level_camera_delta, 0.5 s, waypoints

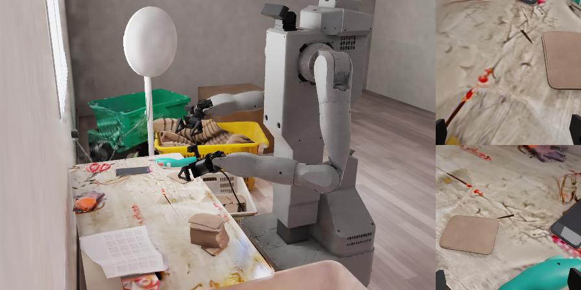R -169 738 2207, -46 42 -78, -86 -1 50, 89. L -136 810 1856, -67 50 54, 64 4 76, 89. Camera 919, 0 34 94, 100 0 0

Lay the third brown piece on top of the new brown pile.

R500500500 L560475317501487500501
